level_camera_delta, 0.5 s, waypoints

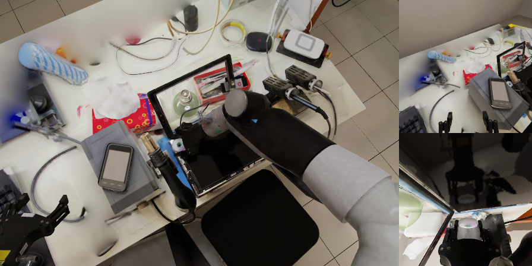R -38 704 139, -60 77 -20, 23 -7 -97, 44. L -284 514 -12, 3 71 71, 100 0 -4, 69. Camera 756, 3 97 24, 100 -3 0

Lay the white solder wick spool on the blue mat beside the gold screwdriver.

R591504524496567493484 L500500500500500500501
